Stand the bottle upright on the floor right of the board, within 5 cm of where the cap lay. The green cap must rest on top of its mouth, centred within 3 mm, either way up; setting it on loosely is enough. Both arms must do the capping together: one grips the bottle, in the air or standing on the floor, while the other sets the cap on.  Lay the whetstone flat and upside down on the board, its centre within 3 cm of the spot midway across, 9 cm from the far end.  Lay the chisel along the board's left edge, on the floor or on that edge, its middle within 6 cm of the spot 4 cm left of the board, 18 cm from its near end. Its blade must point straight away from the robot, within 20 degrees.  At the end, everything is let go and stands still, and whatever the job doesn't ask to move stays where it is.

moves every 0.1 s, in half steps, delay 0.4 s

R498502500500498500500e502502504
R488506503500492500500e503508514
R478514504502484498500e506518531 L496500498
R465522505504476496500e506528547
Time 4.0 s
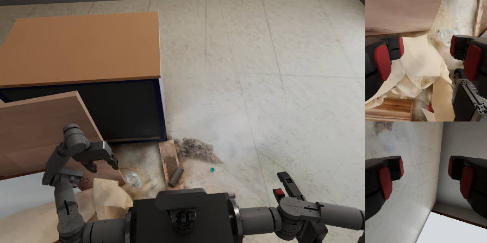C558 R616768324487538592494407537106e673712273 L382806359501600501600499509106e347742324

R457530509504470496500e505534565
R449534512506464494500e500538580
R441536515511456491500e492540596
R436536517515452489500e481536607
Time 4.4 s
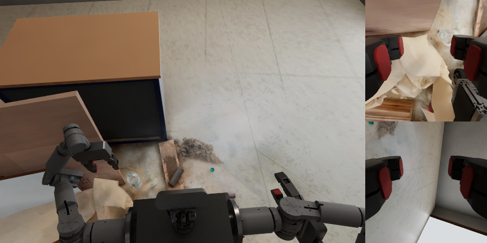C558 R612770325480537590490407536106e674715278 L382806359501600501600499509106e347742324

R434536521519450487500e471532614
R432538523521448486500e459526617
R428536528527446484500e442518624
R423528534531446482500e430510621
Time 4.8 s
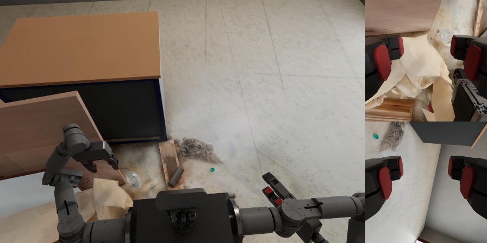C558 R601778328457534584476406526106e673722296 L382806359501600501600499509106e347742324

R421524540536446481500e414498620
R418516544539448483500e405488611
R416510545541450483500e398480598
R414504543541452485500e391472586
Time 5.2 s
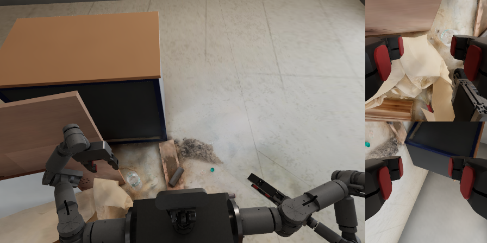C558 R587786333431527567461408497106e663727320 L382806359501600501600499509106e347742324

R414496543543456487500e390468571
R413492537541460487500e391468556
R415488531539462489500e396464544
R422486526535466493500e407468531
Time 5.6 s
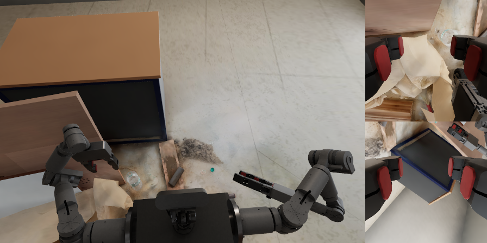C558 R570789342413521544458420456106e643725342 L382806359501600501600499509106e347742324

R432484521530472496500e422474520
R443484513526478498500e437478511
R457488507518486497500e453484506
R476494502510492499500e472490504
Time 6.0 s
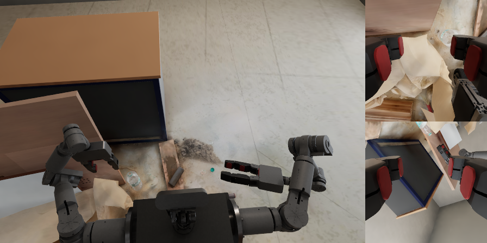C558 R552787350405519524470441425106e622718353 L382806359501600501600499509106e347742324

R492498499e490496501
hold
hold
hold
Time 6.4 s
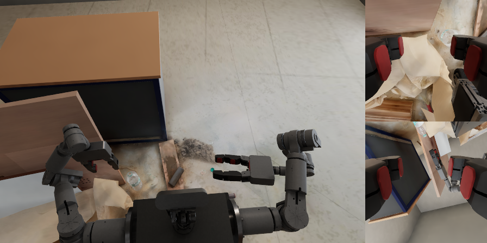C558 R542785353402517513480456413106e610714355 L382806359501600501600499509106e347742324

hold
L510506503e508504505
L531520509496506502500e528510520
L559536515492512503500e557518539
L585548521490518505500e582522549
L605558522489522507500e606524553
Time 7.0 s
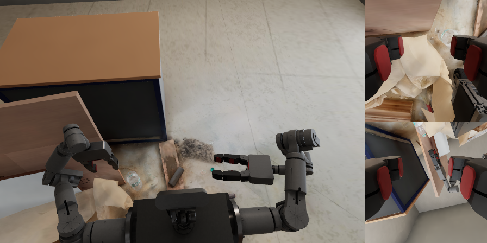C558 R541784353402517513481457412106e609714356 L382806359501600501600499509106e348743325

L615560521491526511500e622524550
L611554521495526516500e631516543
L613544521501528518500e636510531
L603532522507528519500e629504520
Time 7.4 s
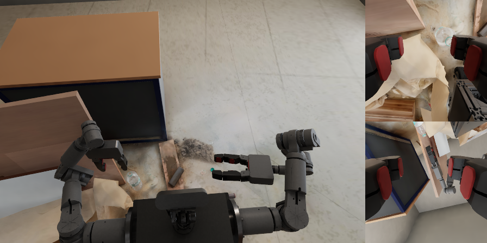C558 R541784353402517513481457412106e609714356 L396814362497600495600503499106e361746332

L585518521509526517500e608500509
L565510517507520513500e584496503
L541504511506512506500e552498500
L515500507e520500500
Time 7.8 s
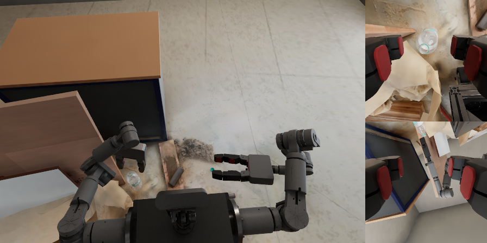C558 R541784353402517513481457412106e609714356 L419825366484599494597514479106e386749340

L504500502
hold
hold
hold
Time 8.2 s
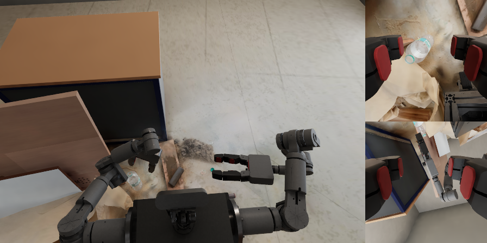C558 R541784353402517513481457412106e609714356 L431827369477597501592522468106e402749341

L508510501e504506498
L534540505498504494500e511526491
L566576505499508486500e518554479
L590606505502510480500e523578466
L606624504502514478500e532590452
L612632501504516478500e537594441
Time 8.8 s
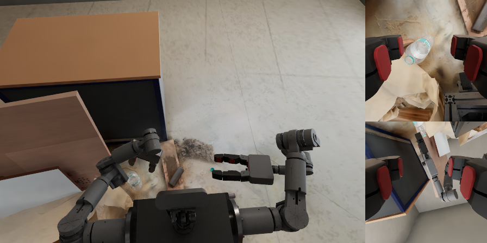C558 R541784353402517513481457412106e609714356 L432829370477597501592522468106e404751340

L608628499508518481500e537590433
L605620490507518483500e540584425
L593604487509518485500e538570425
L576586484509516489500e530556432
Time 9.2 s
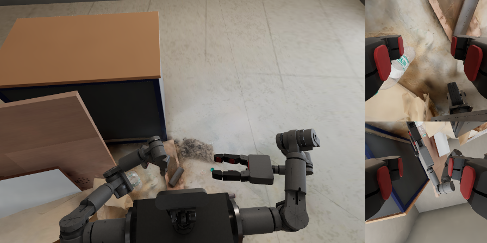C558 R541784353402517513481457412106e609714356 L451851371491600504591510460106e409766332

L555564486507512493500e524538446
L533536491504508496500e517522467
L514512497e507508487
hold
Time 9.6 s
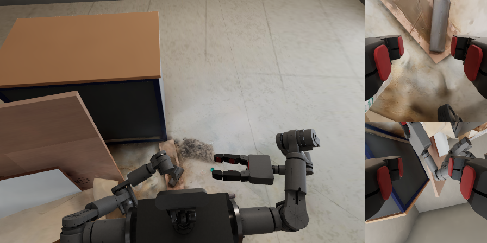C558 R541784353402517513481457412106e609714356 L472874370504599510586502448106e416782318

hold
hold
hold
L502510504
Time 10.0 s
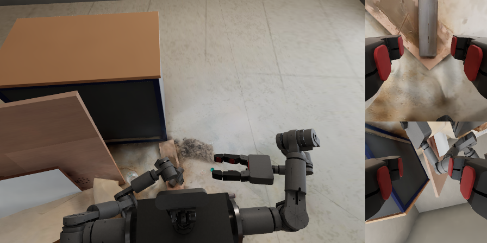C558 R541784353402517513481457412106e609714356 L478881368507599512583501444106e419787311

L506522506
L509526509
L509526509
L507522509
L504524506e495494510
L504526504e493496509
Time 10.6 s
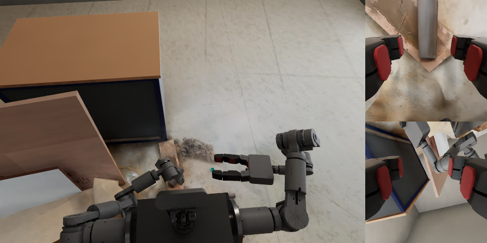C558 R541784353402517513481457412106e609714356 L479884369507599512583501444106e419787312

L504528502
L502528504
L502526504
L504518502
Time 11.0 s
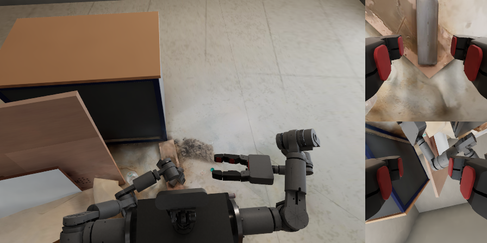C558 R541784353402517513481457412106e609714356 L480889371507599513583501444106e420786313

L502508500500500500460
L500502500500500500460
L500500500500500498460
L500500500500500500460
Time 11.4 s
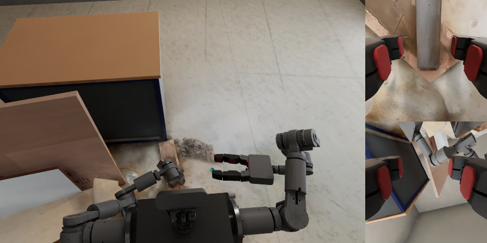C558 R541784353402517513481457412106e609714356 L480895371507599513583501444106e420785313

L502500500500500500463
L502500500500500500480
L500500500500500500488
L500500500500500500489
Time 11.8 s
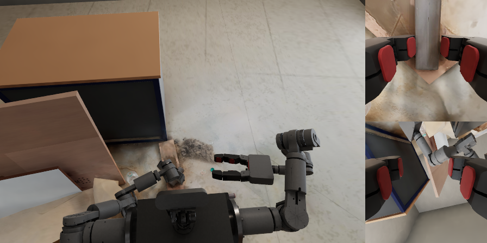C558 R541784353402517513481457412106e609714356 L480896371507599512583501444041e420785313

L500498500500500500489
L500486500
L500476500
L500472500
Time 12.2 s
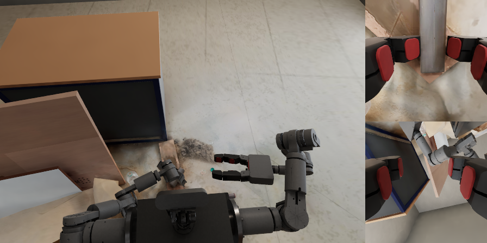C558 R541784353402517513481457412106e609714356 L480896371507599512583501444024e420785313

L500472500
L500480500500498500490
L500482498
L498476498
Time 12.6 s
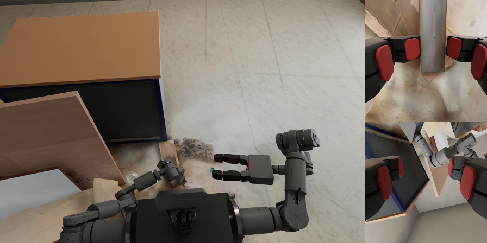C558 R541784353402517513481457412106e609714356 L480893371507599512583501444023e420785313

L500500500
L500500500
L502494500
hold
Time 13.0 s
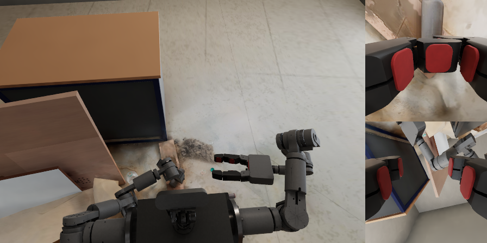C558 R541784353402517513481457412106e609714356 L481888371507599512583501444000e420785314

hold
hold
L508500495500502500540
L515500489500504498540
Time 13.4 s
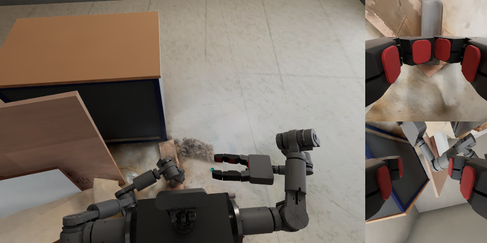C558 R541784353402517513481457412106e609714356 L480887371507599512583501444001e420785314

L511500491500504498540
L502500496500502500540
L500500500500500500540
L500500500500500500513
L500500500500500500528
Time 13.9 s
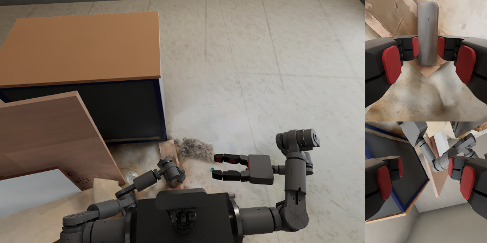C558 R541784353402517513481457412106e609714356 L483886370508599513582500443036e420785313

L500500500500500500505
hold
hold
L500500500500500500513
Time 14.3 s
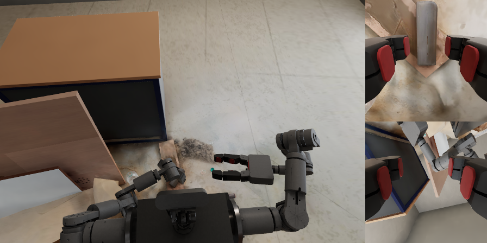C558 R541784353402517513481457412106e609714356 L483886370508599513582500443088e420785313

hold
hold
L500500500500500500514
hold
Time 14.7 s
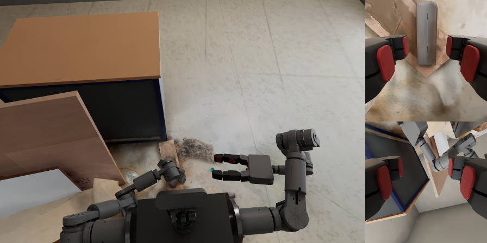C558 R541784353402517513481457412106e609714356 L483886370508599513582500443089e420785313

L500500500500500500506
L500500500500500500507
hold
L500500500500500500512
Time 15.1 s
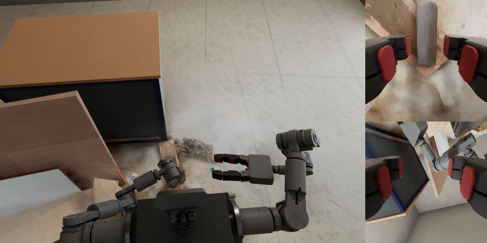C558 R541784353402517513481457412106e609714356 L483886370508599513582500443083e420785313

hold
hold
L500500500500500500510
hold
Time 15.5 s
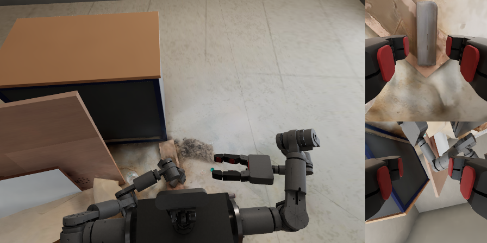C558 R541784353402517513481457412106e609714356 L483886370508599513582500443090e420785313

L500500500500500500505
L500500500500500500512
hold
L500500500500500500511
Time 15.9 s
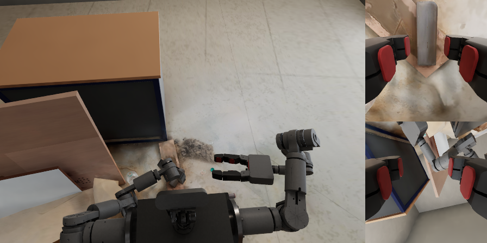C558 R541784353402517513481457412106e609714356 L483886370508599513582500443082e420785313

hold
hold
L500500500500500500509
hold
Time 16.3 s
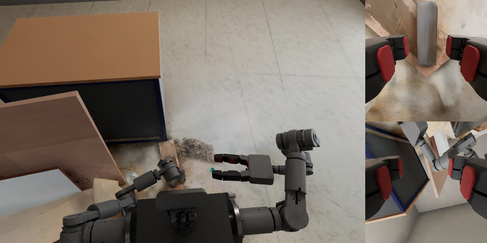C558 R541784353402517513481457412106e609714356 L483886370508599513582501443090e420785313

L500500500500500500505
L500500500500500500514
hold
L500500500500500500508
